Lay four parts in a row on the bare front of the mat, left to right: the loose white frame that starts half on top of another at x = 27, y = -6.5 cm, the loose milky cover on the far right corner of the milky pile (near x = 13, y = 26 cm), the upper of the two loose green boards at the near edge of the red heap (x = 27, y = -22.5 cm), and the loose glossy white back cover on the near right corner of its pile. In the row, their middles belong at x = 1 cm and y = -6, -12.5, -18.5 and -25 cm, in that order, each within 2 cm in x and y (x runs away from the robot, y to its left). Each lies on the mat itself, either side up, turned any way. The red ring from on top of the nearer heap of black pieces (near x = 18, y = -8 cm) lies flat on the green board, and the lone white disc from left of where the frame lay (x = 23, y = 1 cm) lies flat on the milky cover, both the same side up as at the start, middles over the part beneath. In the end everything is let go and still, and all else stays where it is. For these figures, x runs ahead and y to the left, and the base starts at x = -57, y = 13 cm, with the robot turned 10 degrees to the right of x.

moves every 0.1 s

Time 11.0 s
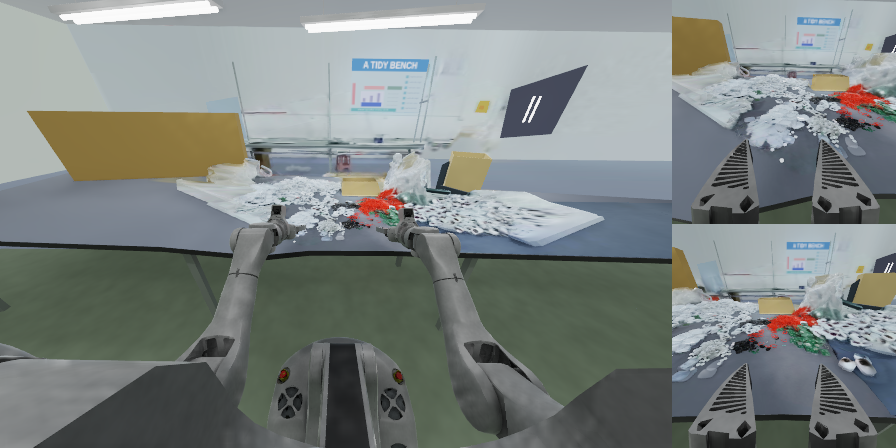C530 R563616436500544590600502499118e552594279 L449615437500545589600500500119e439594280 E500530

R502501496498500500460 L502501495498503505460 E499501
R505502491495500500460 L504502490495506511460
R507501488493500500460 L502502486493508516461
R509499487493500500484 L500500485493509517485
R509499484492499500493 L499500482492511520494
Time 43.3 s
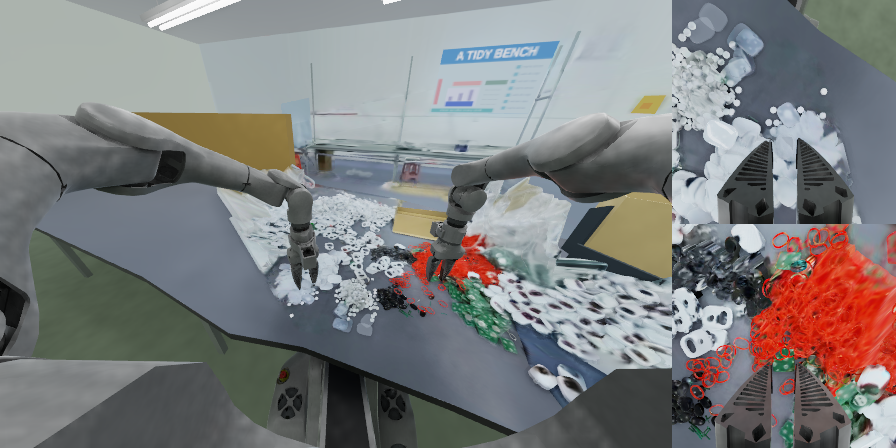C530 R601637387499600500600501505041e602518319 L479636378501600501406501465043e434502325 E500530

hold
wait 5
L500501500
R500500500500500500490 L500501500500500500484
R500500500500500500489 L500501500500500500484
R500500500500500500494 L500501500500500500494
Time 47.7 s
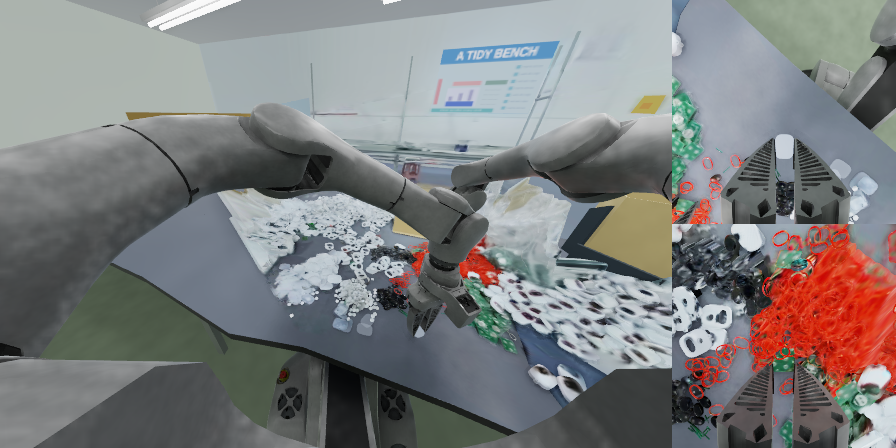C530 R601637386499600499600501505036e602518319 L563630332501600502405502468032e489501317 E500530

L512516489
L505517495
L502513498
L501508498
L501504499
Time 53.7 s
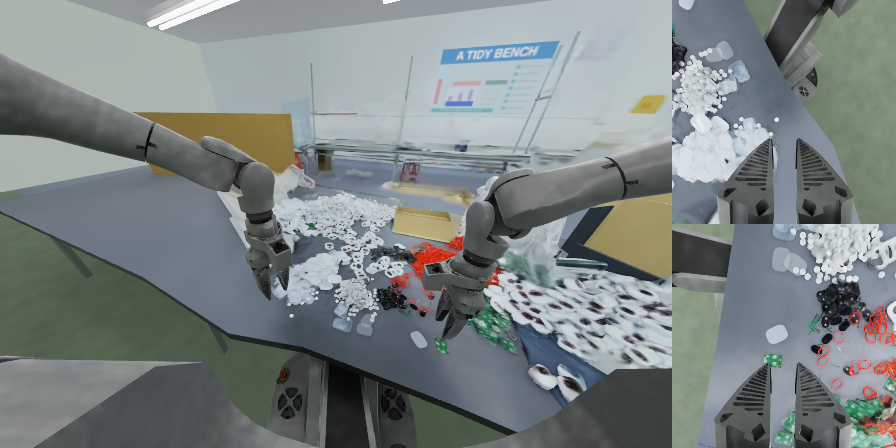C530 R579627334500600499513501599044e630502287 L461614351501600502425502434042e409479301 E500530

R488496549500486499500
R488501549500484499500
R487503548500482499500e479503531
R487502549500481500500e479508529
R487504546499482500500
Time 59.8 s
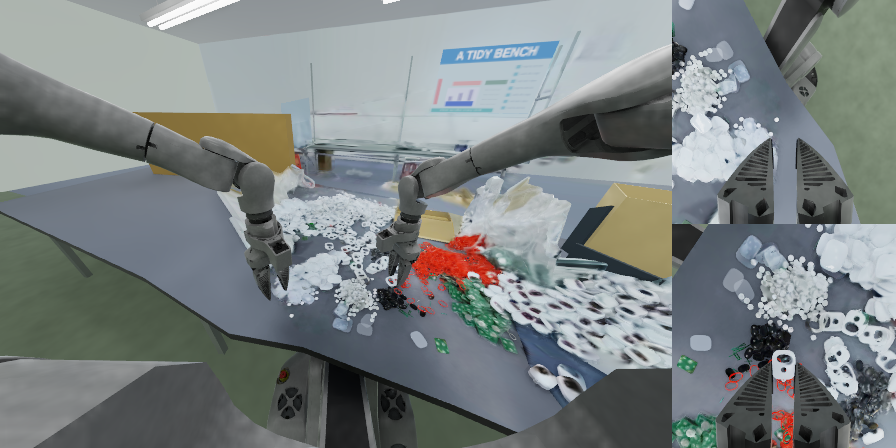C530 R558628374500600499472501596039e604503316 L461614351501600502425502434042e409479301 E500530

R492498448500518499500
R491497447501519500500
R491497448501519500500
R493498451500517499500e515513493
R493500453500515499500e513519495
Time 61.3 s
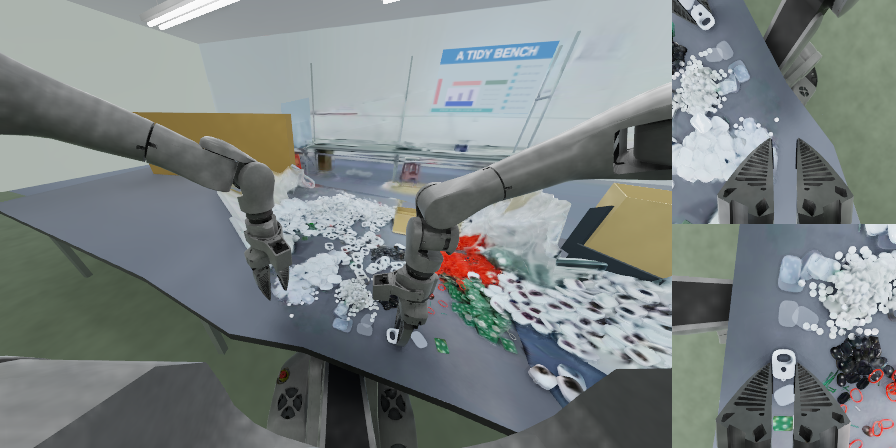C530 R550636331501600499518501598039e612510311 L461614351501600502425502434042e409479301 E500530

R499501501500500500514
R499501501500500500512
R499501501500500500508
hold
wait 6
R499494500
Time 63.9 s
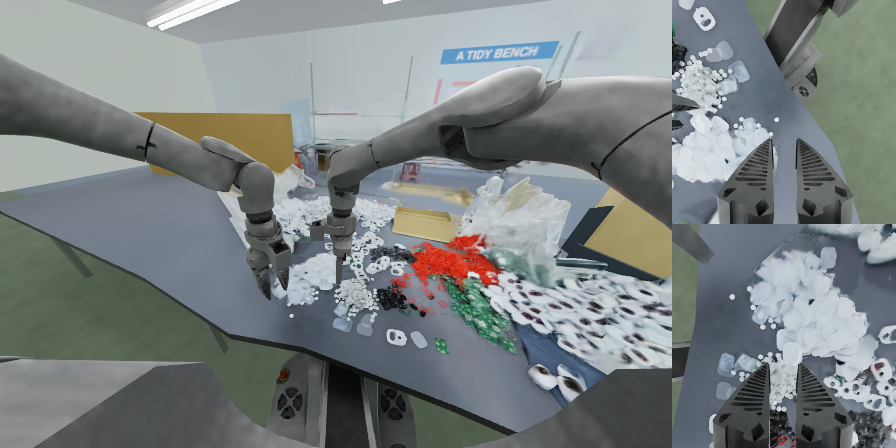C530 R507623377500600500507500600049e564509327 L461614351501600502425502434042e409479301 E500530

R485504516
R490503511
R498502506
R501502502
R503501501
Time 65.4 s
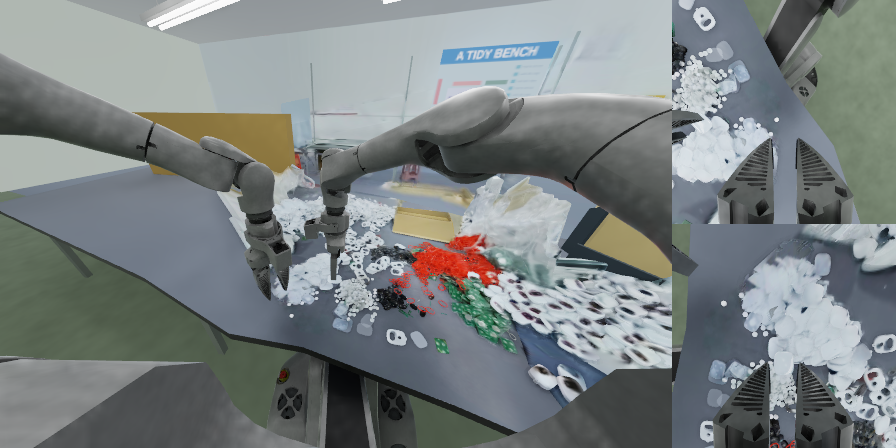C530 R504624381500600500506500600049e557514327 L461614351501600502425502434042e409479301 E500530

R501507500500499500500
R501511501
R501512501500498500500
R500510501
R499508500
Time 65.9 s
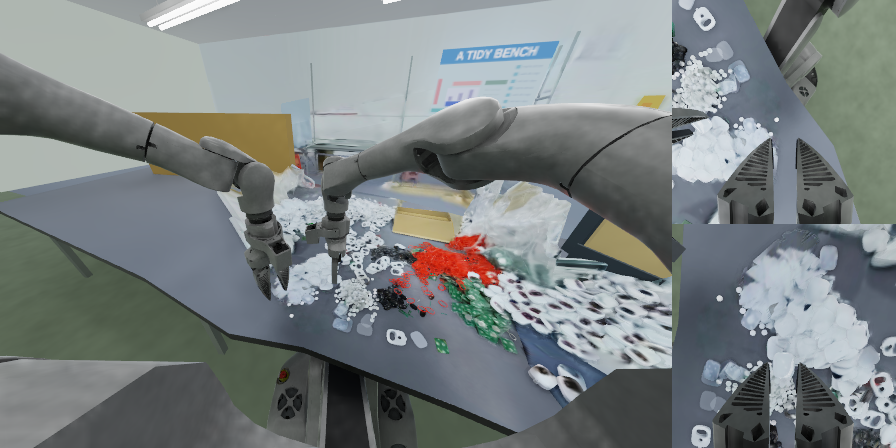C530 R504629381501600499504500600049e557516327 L461614351501600502425502434042e409479301 E500530

R499506500
R499504500
R499503501
R499502501
hold
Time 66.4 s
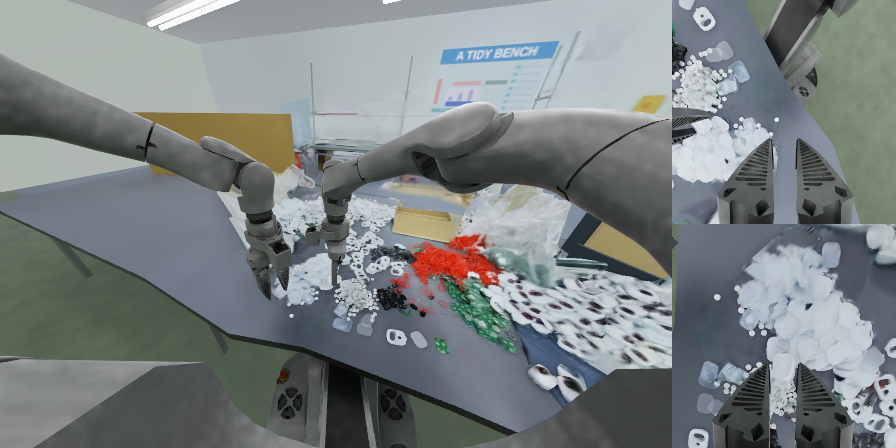C530 R504631381501600499504501600049e557518327 L461614351501600502425502434042e409479301 E500530

hold
R499500501500500500485
R499500501500500500485
R500500500500500500492
hold
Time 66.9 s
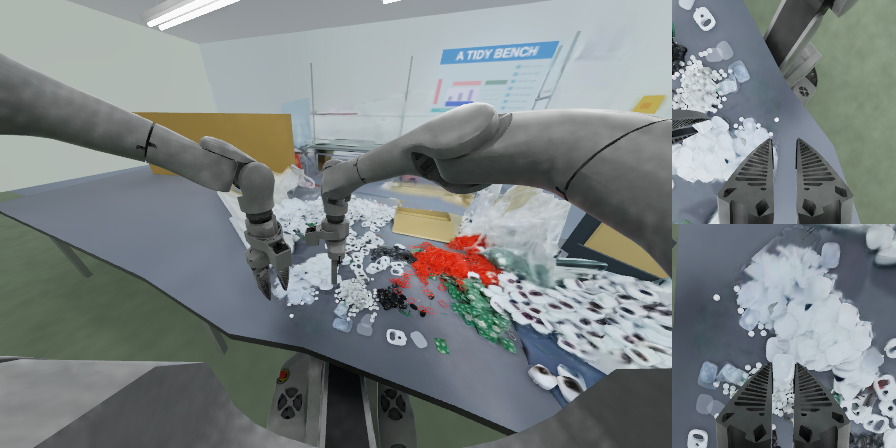C530 R504631381501600500504500600038e557518327 L461614351501600502425502434042e409479301 E500530

hold
hold
R500500500500500500506
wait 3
R500497500
R500495500
R501489500
R501485499
R507483495500502500500
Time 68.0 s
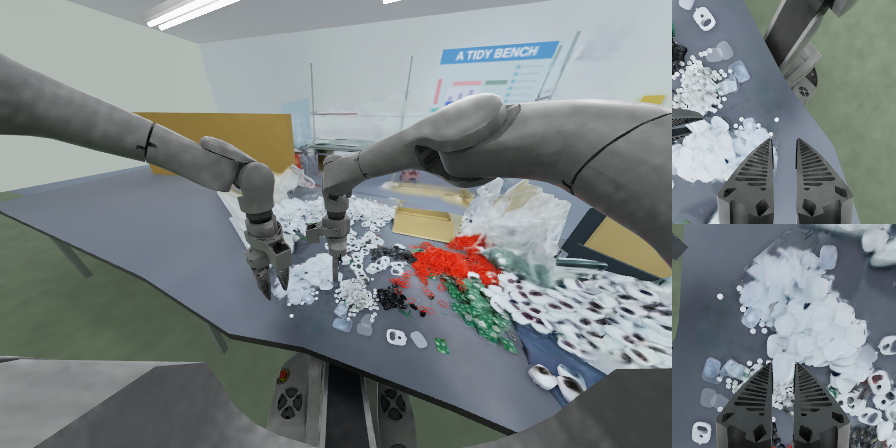C530 R505627380501600500504500600038e559514327 L461614351501600502425502434042e409479301 E500530

R512483490500503501500
R521486487500505501500
R527490485500506500500
R534494481500507500500
R536497478500508501500e544495497
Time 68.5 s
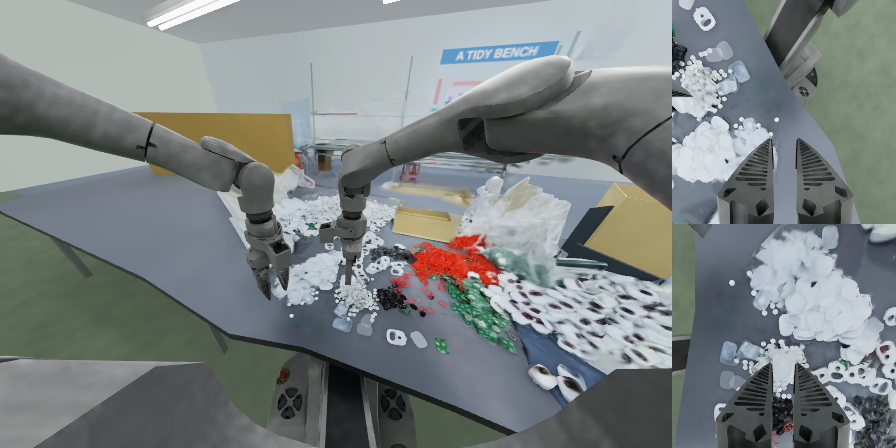C530 R518623372501600500512500599038e573507326 L461614351501600502425502434042e409479301 E500530

R541499476500511501500e548499494
R546502471499513500500
R548501471499514500500
R547500472500514500500
R548500472500515501500
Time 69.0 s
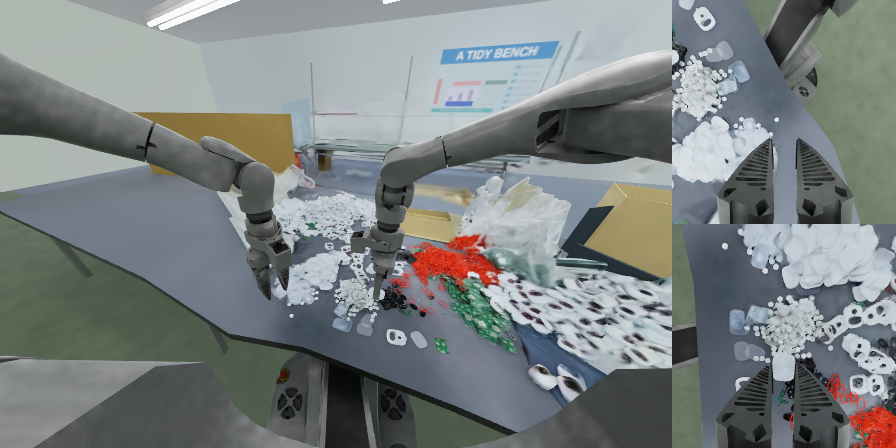C530 R540624358501600500535500594038e597507320 L461614351501600502425502434042e409479301 E500530

R547500472500515501500
R549501472500516500500e542490471
R547501472500516500500e540488468
R542496478501515501500
R543498476501514502500
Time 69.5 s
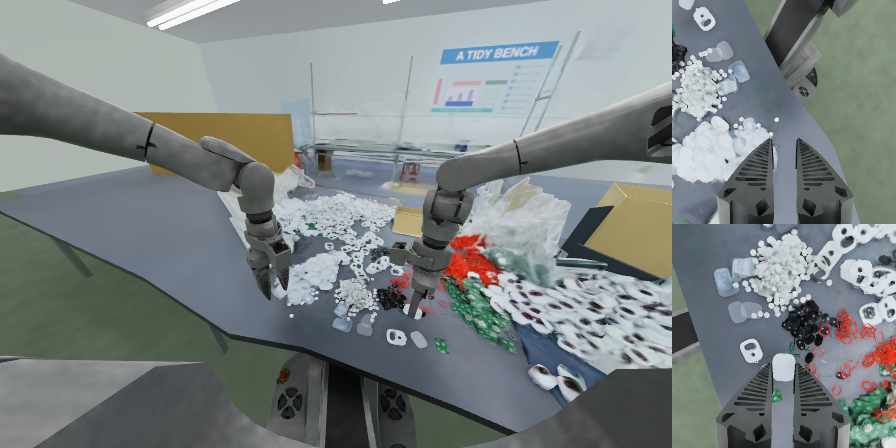C530 R565626342501600499558500581038e618505304 L461614351501600502425501434042e409479301 E500530

R544499474501514501500
R543499473500514501500e533505453
R539500476500511501500e527506454
R535498484502509501500
R532501485502508501500
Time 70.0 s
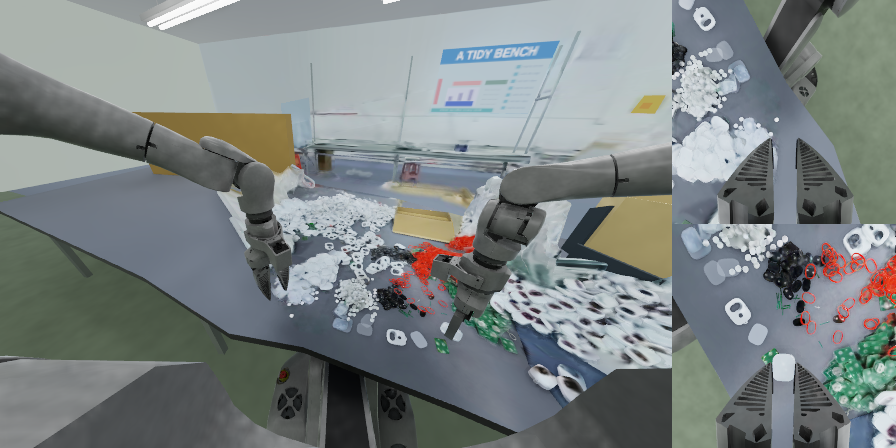C530 R586628328501600499573500568038e633510282 L461614351501600502425501434042e409479301 E500530

R528505486501507501500
R521510488500505501500e508509473
R516514490500504501500e504503480
R508509505503502500500
R502511505
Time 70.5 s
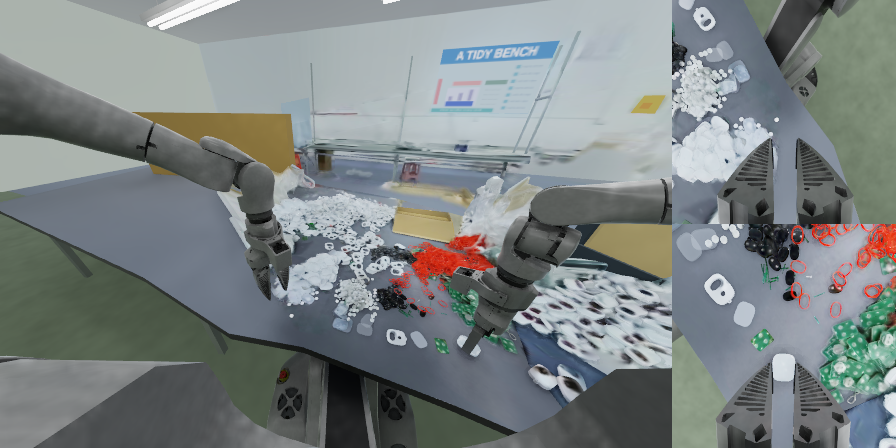C530 R595633323500600499577501563038e637516270 L461614351501600502425501434042e409479301 E500530

R502511502
R502509499e499493504
R501505500e499492504
R501499504
R500499502500500500514
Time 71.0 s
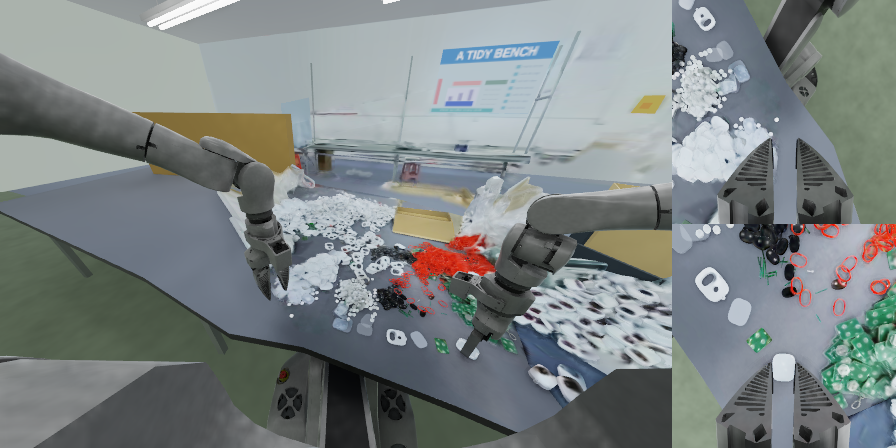C530 R595637323500600499577500564040e637515271 L461614351501600502425501434042e409479301 E500530

R499499502500500501511
R500499501500500501507
R501499502
hold
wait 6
R500495500
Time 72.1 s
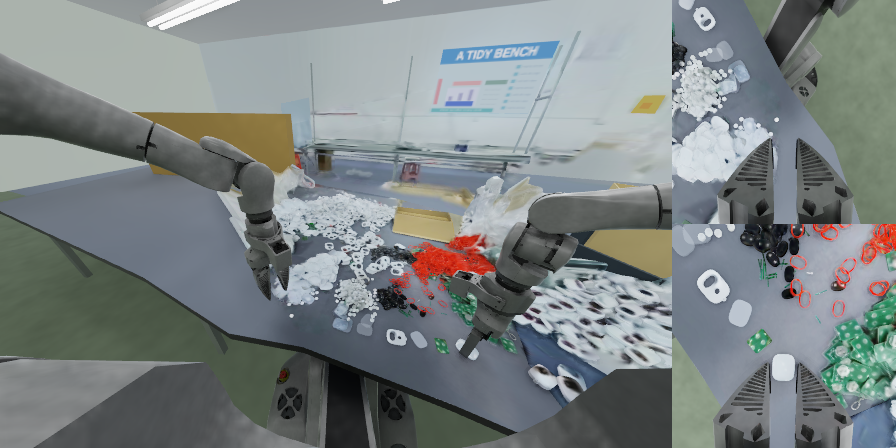C530 R595637323499600499577501564047e637515271 L461614351501600502425501434042e409479301 E500530

R500489500
R493481508500496500485
R485476515500491500485e493472523
R478482527500482500492e485466540
R472489538500474500500
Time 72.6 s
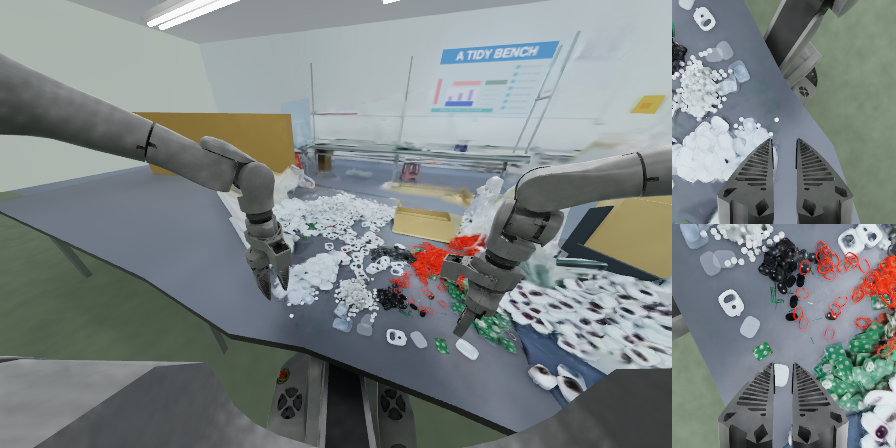C530 R589627333499600501564500577032e633505280 L461614351501600502425501434042e409479301 E500530

R473498536499471499500
R474503531498470499500
R474504530498470499500
R473503530499470500500
R472503531499469500500e478498527
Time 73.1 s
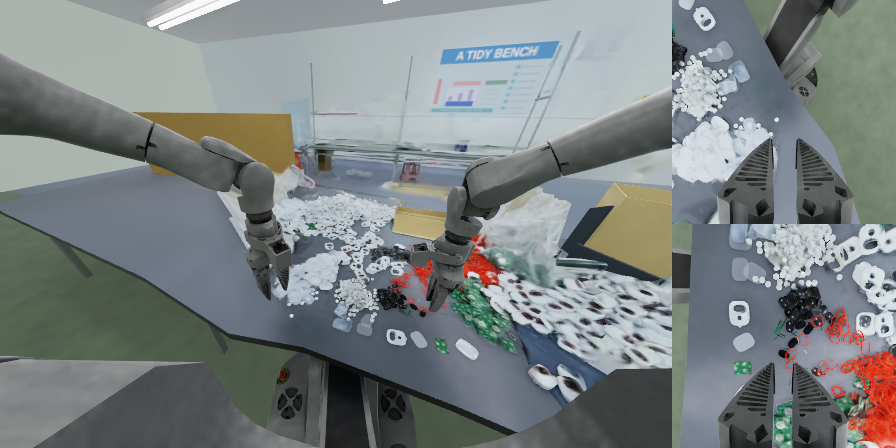C530 R578627351501600500516500599032e620496299 L461614351501600502425501434042e409479301 E500530

R471503532499469500500e478503526
R471507531499472500500
R470508533499473500500
R474510528499478500500
R478511522499484501500
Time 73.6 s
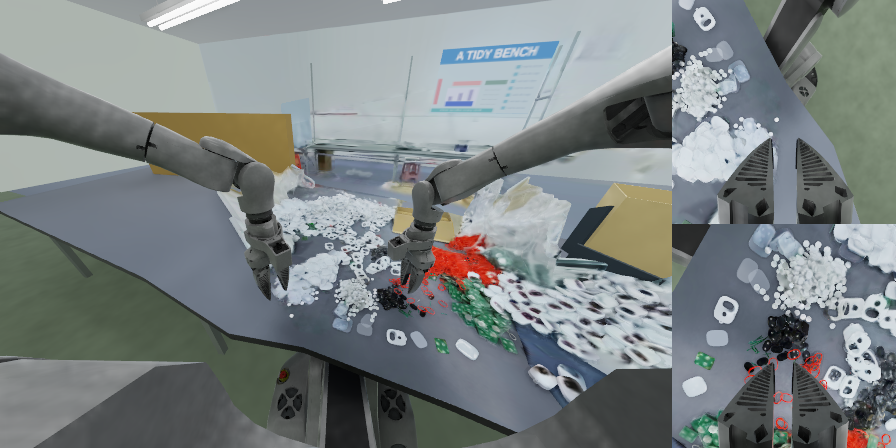C530 R566629369502600500471500596032e609499311 L461614351501600502425502434042e409479301 E500530

R484509514499490501500
R488507508499494500500
R493504503
R495502499
R496501498
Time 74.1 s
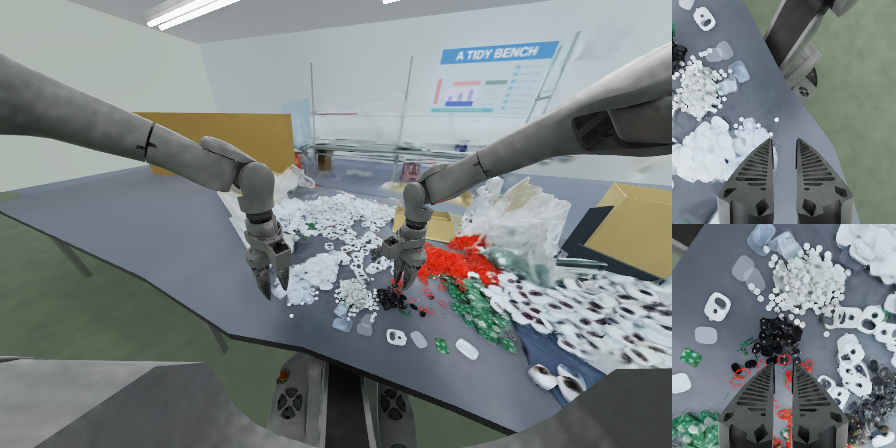C530 R563630372502600500465501594032e606501314 L461614351501600502425502434042e409479301 E500530

R496501499
R496501499
R496501499
R498501499
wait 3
R500504500500501501500
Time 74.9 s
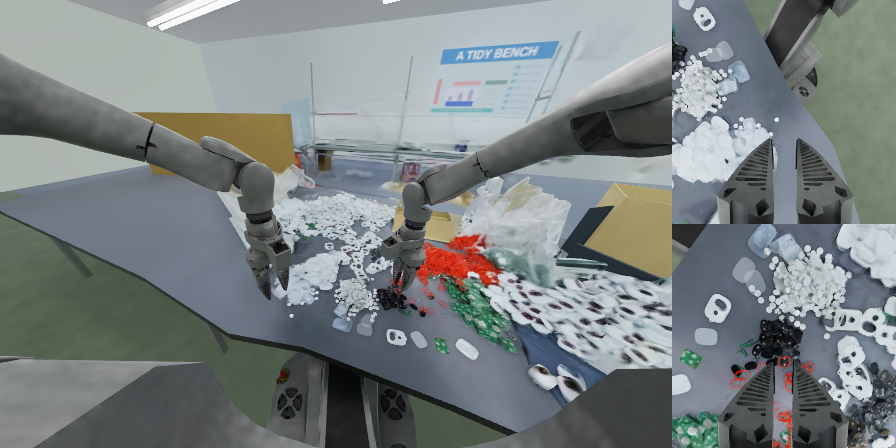C530 R562631372502600500464501593032e606502315 L461614351501600502425502434042e409479301 E500530

R500507500
R500510501500503501500
R500512501500503500500
R501511499
R500509499
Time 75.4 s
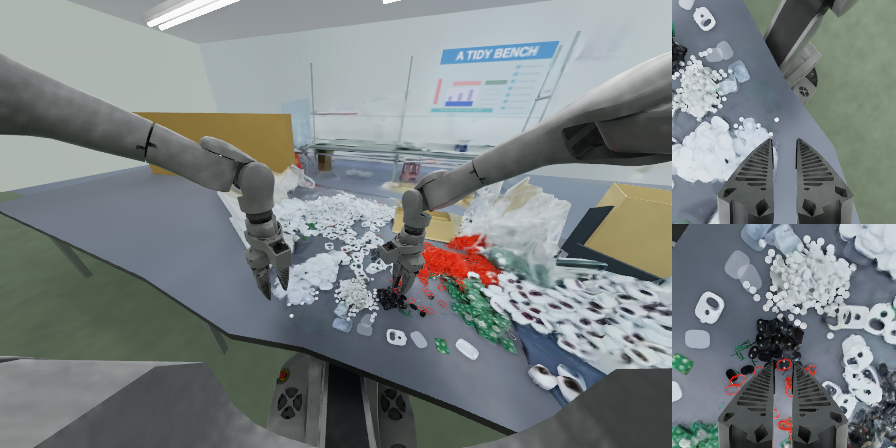C530 R562636372501600500466501594032e605505315 L461614351501600502425502434042e409479301 E500530

R500506500
R500504500
R499503500
R499502500
hold
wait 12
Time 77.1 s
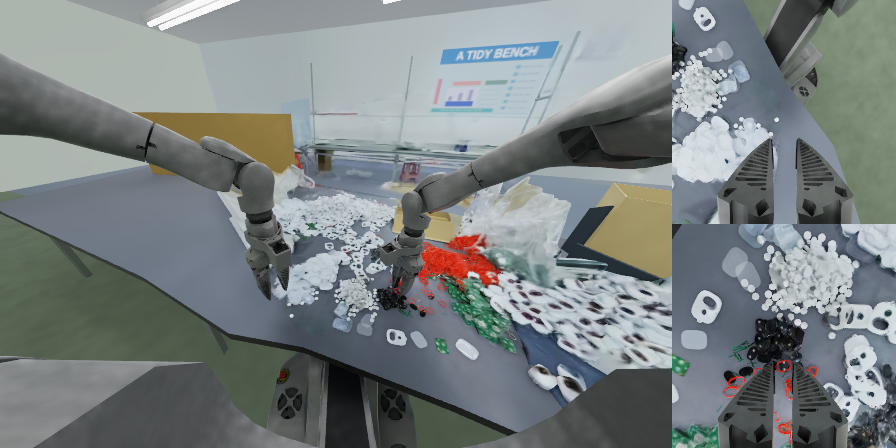C530 R562637372501600500467501594032e605506316 L461614351501600502425502434042e409479301 E500530

R500501500500501501490
R500501500500501501490
R500502499500501500494
R500502498
hold
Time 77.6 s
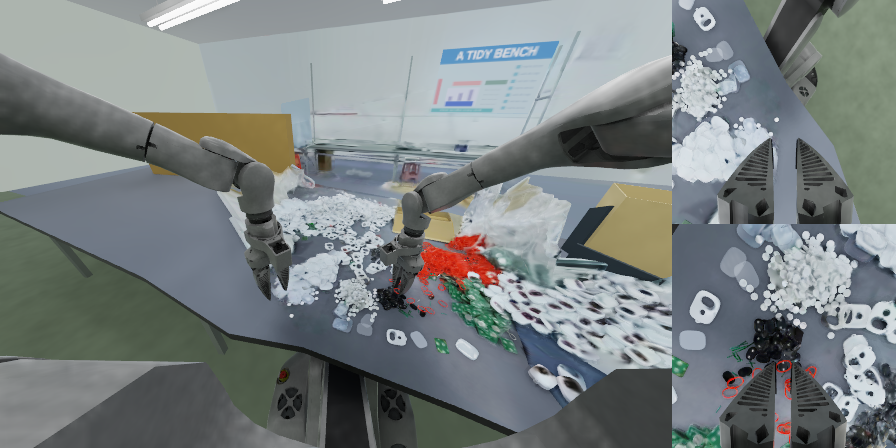C530 R562637373501600500467500594026e605506316 L461614351501600502425502434042e409479301 E500530

hold
R500501499499500501506
hold
R500501498
R501501498
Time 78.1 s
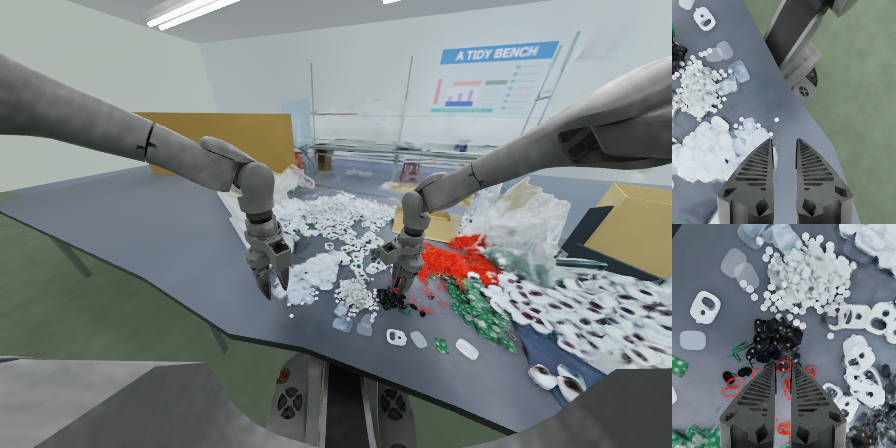C530 R562637373501600500467500594026e605506316 L461614351501600502425502434042e409479301 E500530

R501501498
R501501498
R501501498
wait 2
R501501499
hold
R501501498
R501501498
R501499499
R501496499
R501490498
R501485499
R503482495501502500500
R506480489501503500500
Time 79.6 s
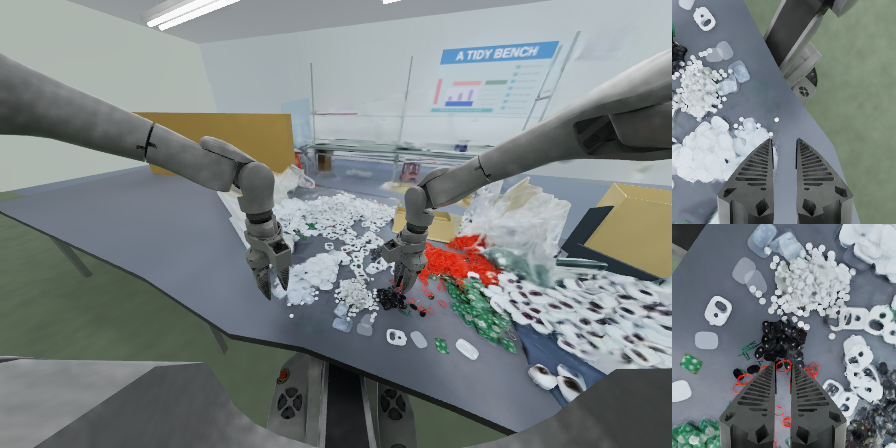C530 R563632369500600499468501595026e608502313 L461614351501600502425502434042e409479301 E500530

R509482482501505500500
R511486476501506500500
R514490469501508500500
R515492465501510500500
R516494461501511500500e527499472
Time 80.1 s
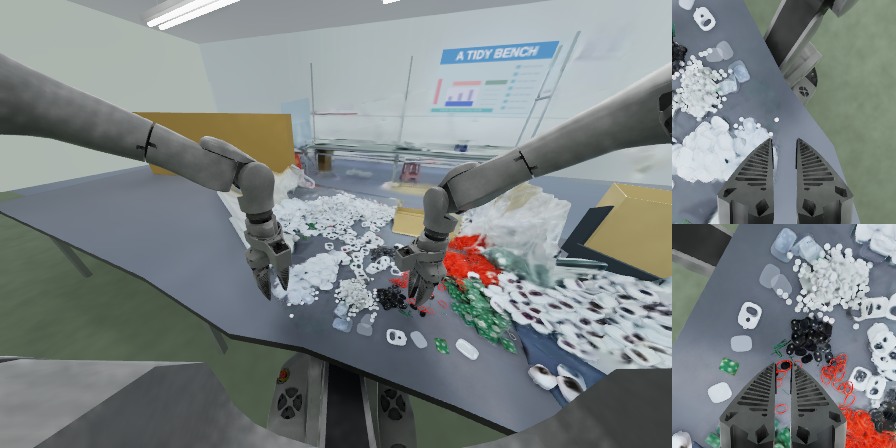C530 R569628352501600499480501598026e617496303 L461614351501600502425502434042e409479301 E500530

R517495458501512500500e529503468
R518498459501512500500
R515498462501511500500
R513500468501508501500
R512502471501507501500e521515470
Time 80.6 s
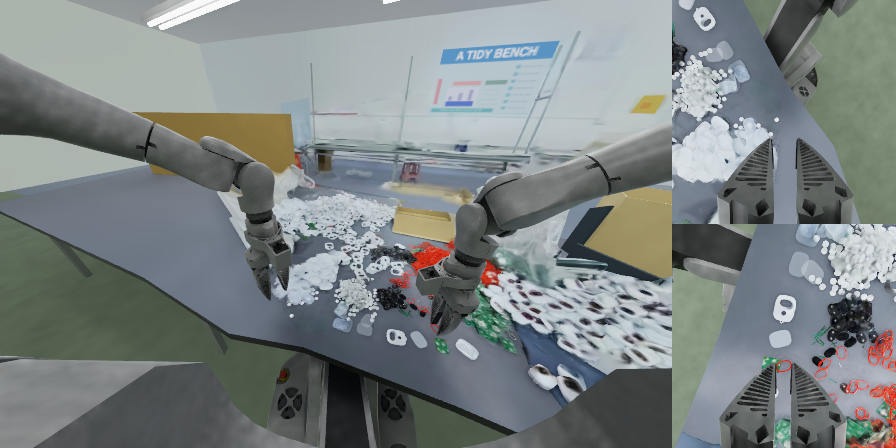C530 R577629331501600498497502600026e628498289 L461614351501600502425502434042e409479301 E500530

R509506481502505500500e516520477
R507511485501504500500
R504514492
R502515498
R502511501e503517498
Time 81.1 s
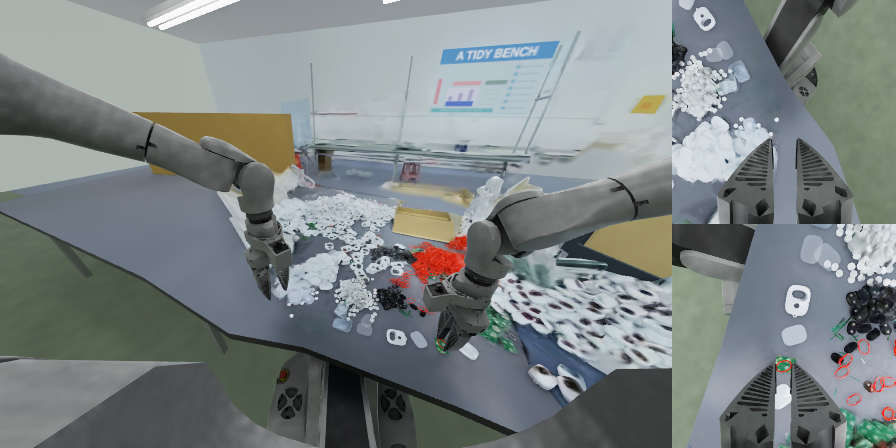C530 R579635325500600499501501600026e632505283 L461614351501600502425502434042e409479301 E500530

R502507502e504516496
R501505498
hold
R501499503
R501499504
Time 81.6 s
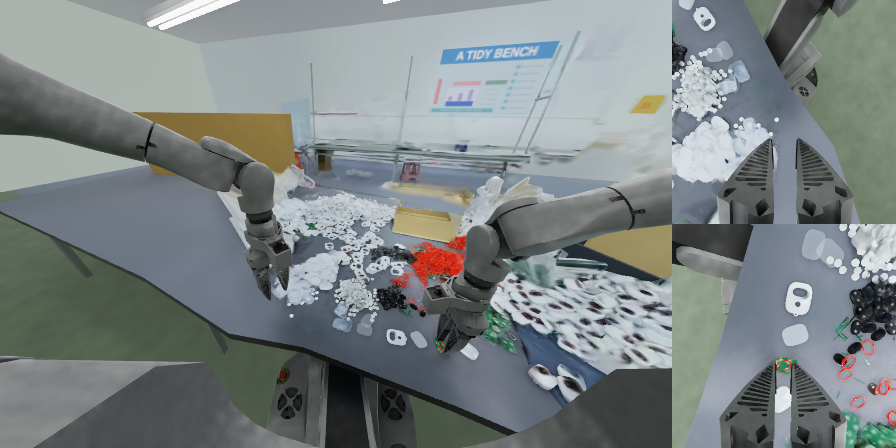C530 R579637324500600499502501600026e633509282 L461614351501600502425502434042e409479301 E500530

R501499504
R501500502
hold
hold
hold
R500500501500500500514
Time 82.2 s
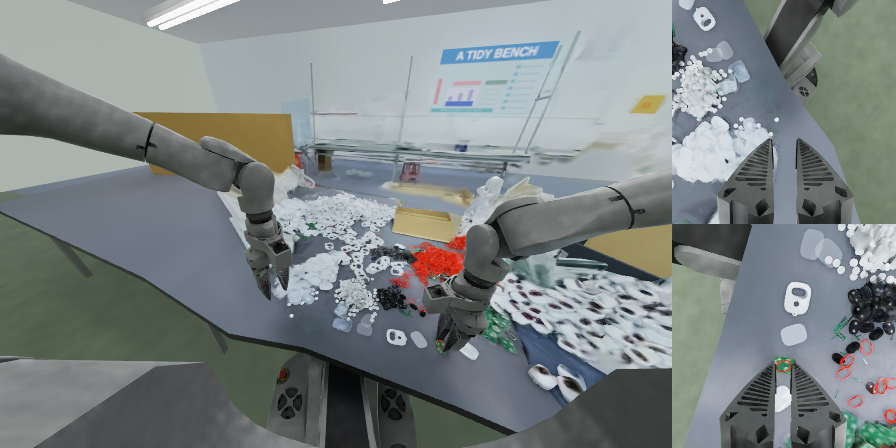C530 R580637325500600499502501600028e633509282 L461614351501600502425502434042e409479301 E500530

R500500501500500500510
R500500500500500500505
hold
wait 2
R500495500
R500490500
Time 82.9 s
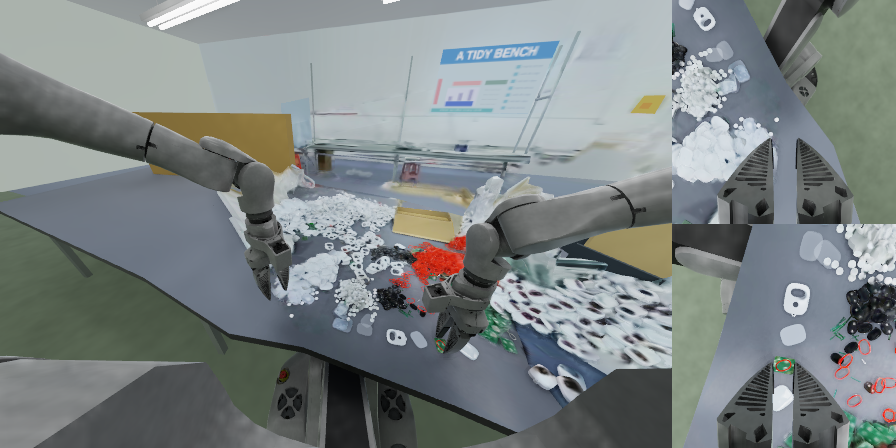C530 R579635325500600499502501600035e633508283 L461614351501600502425502434042e409479301 E500530

R497482507500500500484
R493476513500500500484
R484480526500500500493e489497522
R477487537e482501536
R476501533498502499500
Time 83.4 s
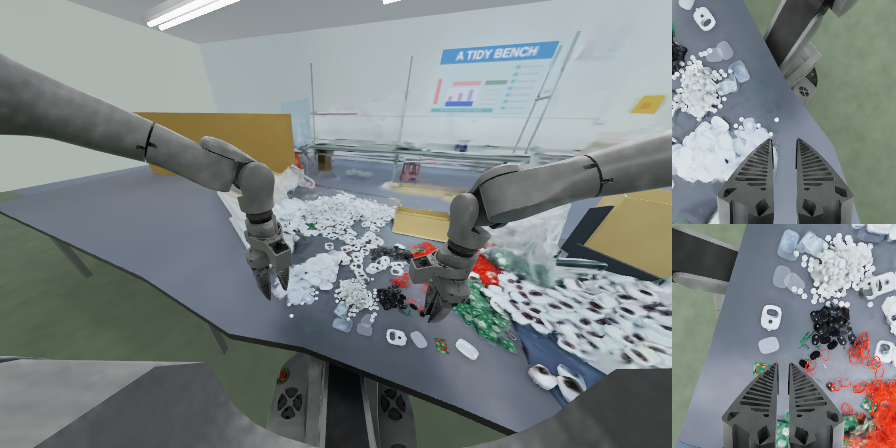C530 R571625340500600502502498600018e628506292 L461614351501600502425502434042e409479301 E500530

R475506534498502499500
R474506537
R471505538
R470505538
R470505539
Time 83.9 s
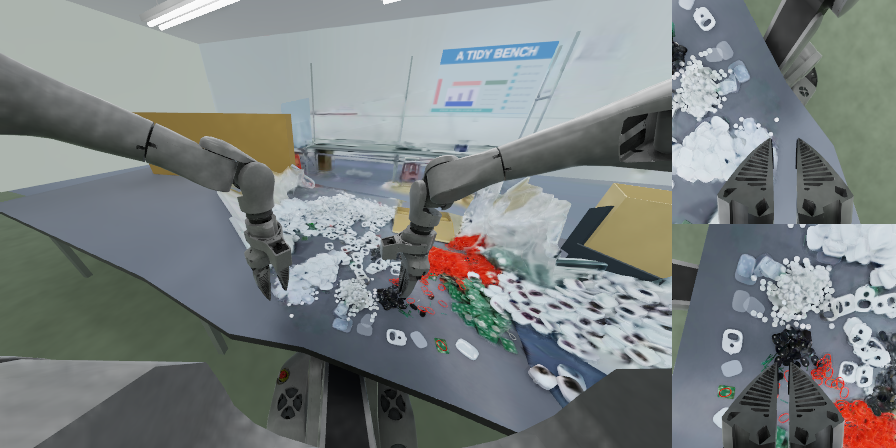C530 R560626360501600501503499600018e614507310 L461614351501600502425502434042e409479301 E500530

R469506540498501500500
R469507540e461520527
R471509536e463522522
R476513532
R479512526
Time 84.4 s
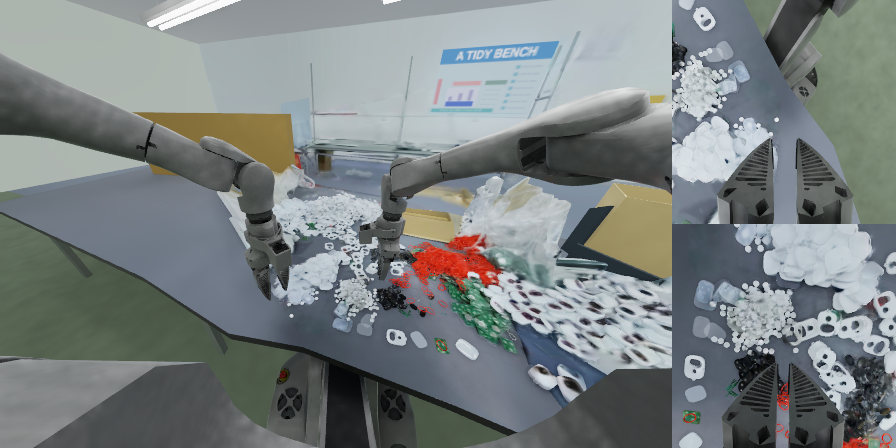C530 R546629382501600500505500600018e594515322 L461614351501600502425502434042e409479301 E500530

R481510521
R487508514
R490506509
R494503504
R497501500
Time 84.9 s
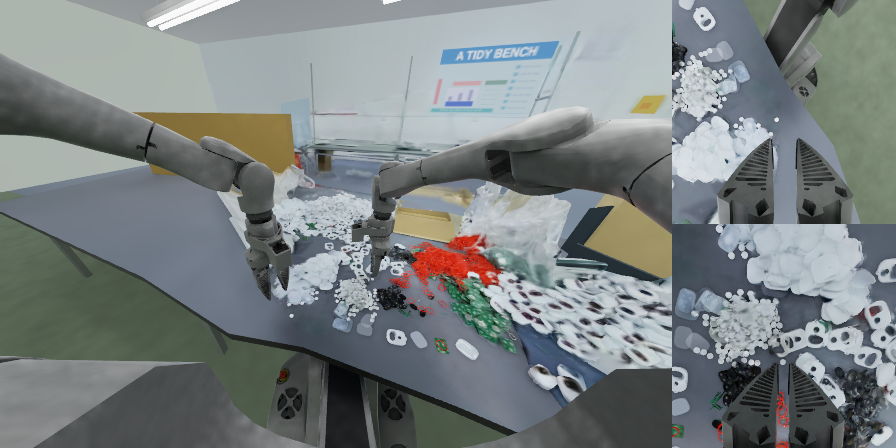C530 R541631388501600500504500600018e586520325 L461614351501600502425502434042e409479301 E500530

hold
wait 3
R499504500500501500500
R499508500
R500512499
R500513499
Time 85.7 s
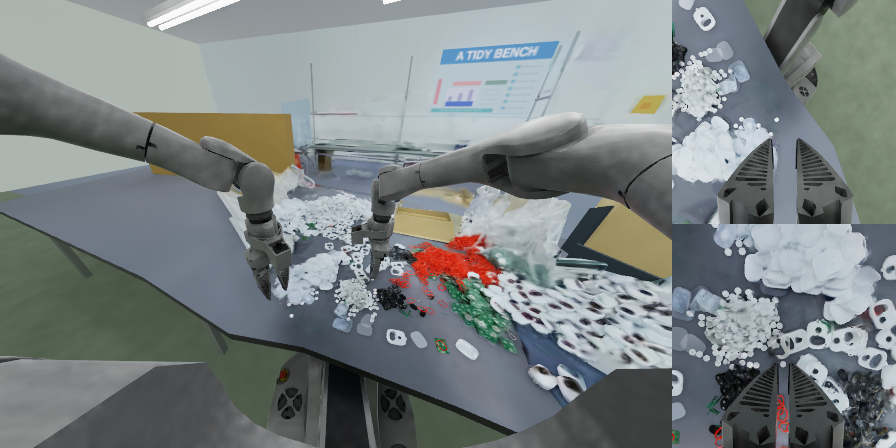C530 R541634388501600500505500600018e586521325 L461614351501600502425502434042e409479301 E500530

R500512499
R499510500
R499507500
R500505500
R500503501
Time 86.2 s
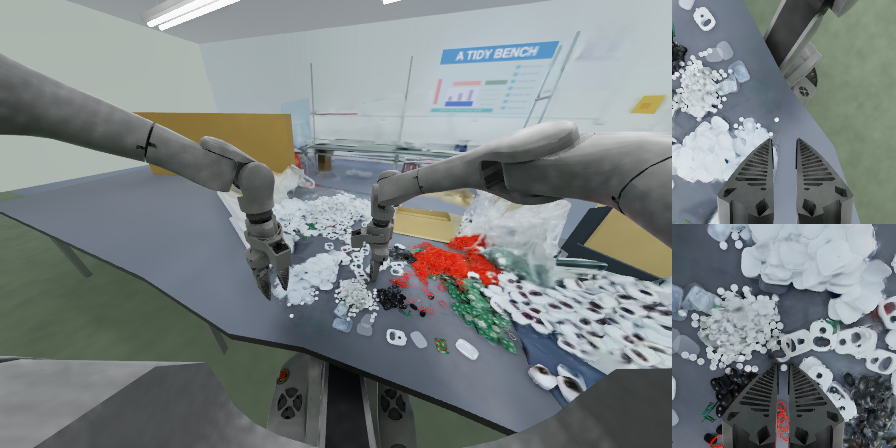C530 R541638387501600499505501600018e586524325 L461614351501600502425502434042e409479301 E500530

hold
hold
hold
R500502501500500500495
R500502501500500500495
R500502500500500500495
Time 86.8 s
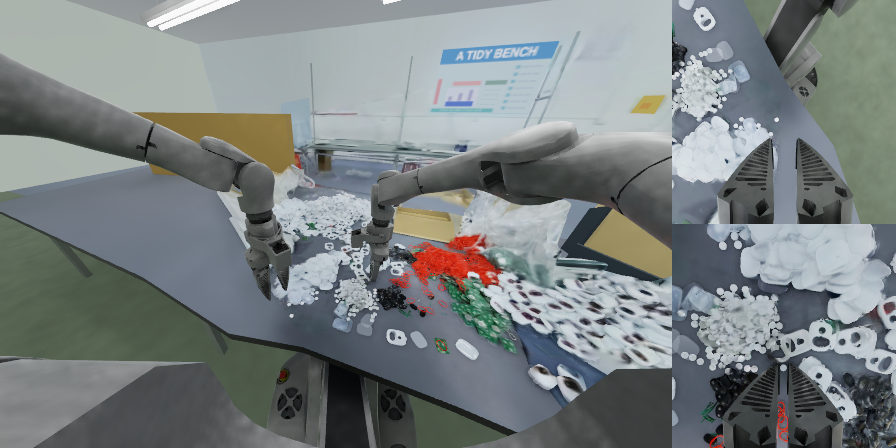C530 R541638388501600499505501600014e585524325 L461614351501600502425502434042e409479301 E500530

R500500500501500500495
R500499500501500500495
R500500501500500500495
R500500502500500500495
R500500500500500500495
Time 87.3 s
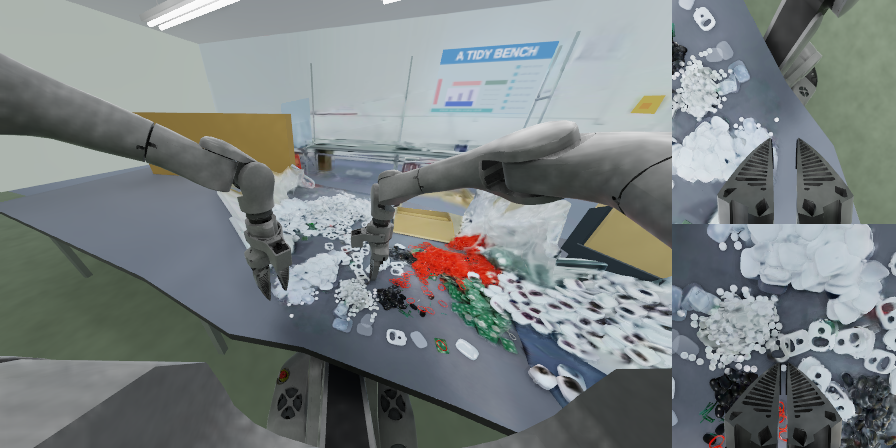C530 R541637388500600500505500600009e586524325 L461614351501600502425502434042e409479301 E500530

R500501499500500500495
R501500500500500500509
hold
hold
hold
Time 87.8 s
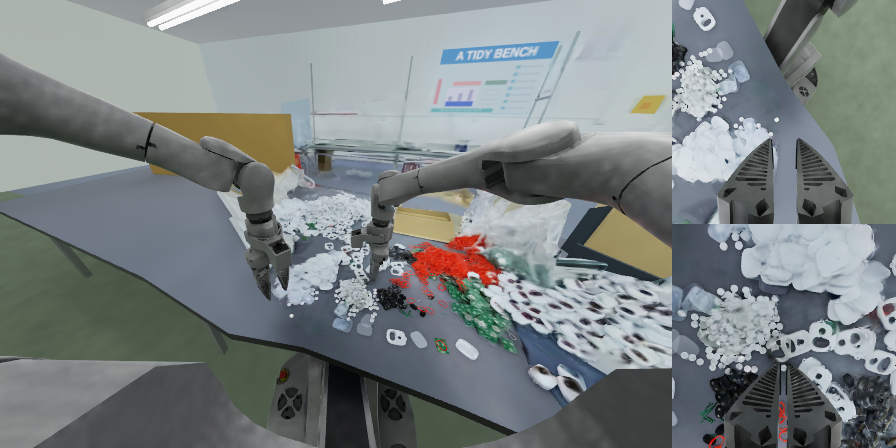C530 R541637388500600500505500600009e586523325 L461614351501600502425502434042e409479301 E500530

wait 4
R500498500
R499495500
R499490499
R500486498
R503483493
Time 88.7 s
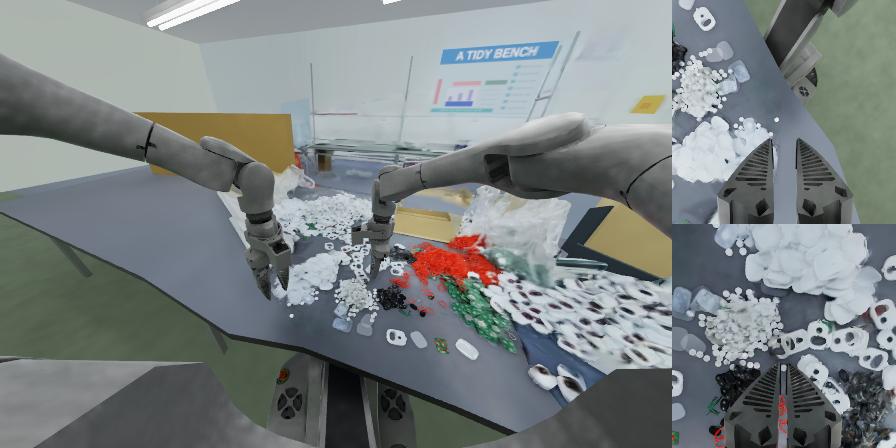C530 R541634387500600500505500600009e587521325 L461614351501600502425502434042e409479301 E500530

R505481487
R509483479
R512487474
R516492466
R518495461500499500500
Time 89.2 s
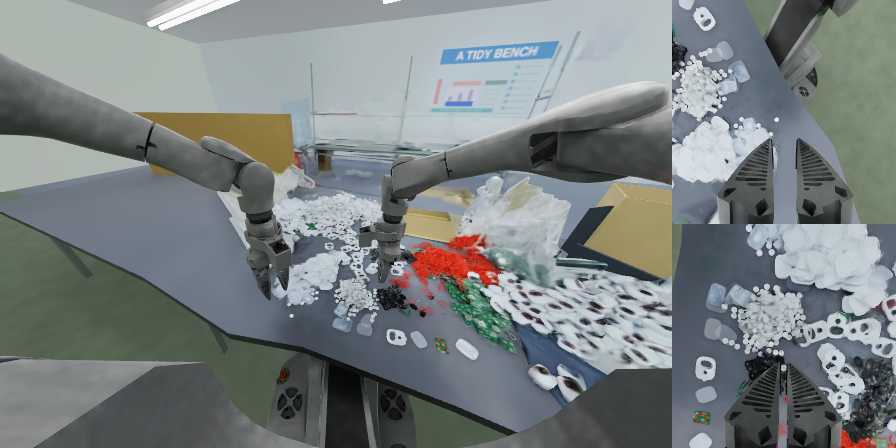C530 R545627375500600500505500600009e597513321 L461614351501600502425502434042e409479301 E500530

R520497456
R521498453e537501477
R522499451e537504474
R522500452501499500500
R520500454
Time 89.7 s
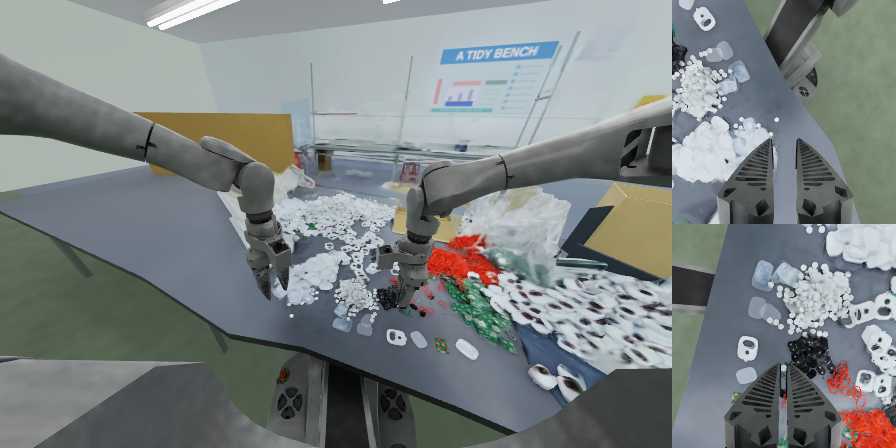C530 R557627349501600500502500600009e616513308 L461614351501600502425502434042e409479301 E500530

R518499457
R516502463
R514505467500499500500
R511510474
R508512484
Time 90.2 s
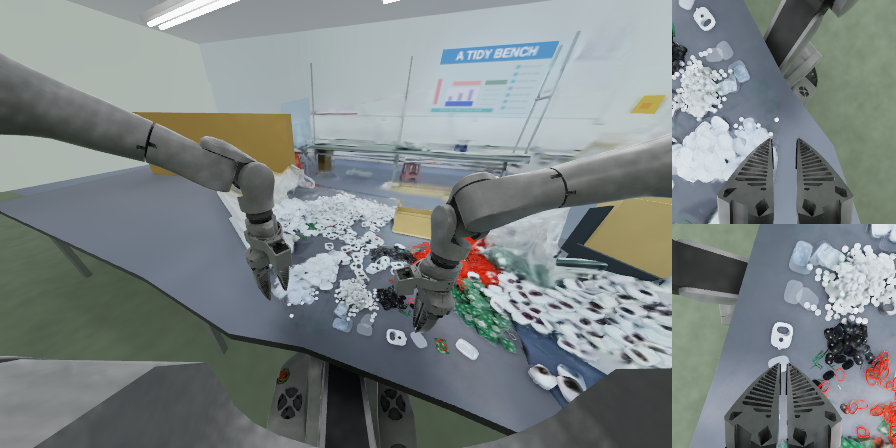C530 R563630331501600499501501600009e625514298 L461614351501600502425502434042e409479301 E500530

R505515491
R503517495e500501501
R502513498e498497503
R498506503
R499503502
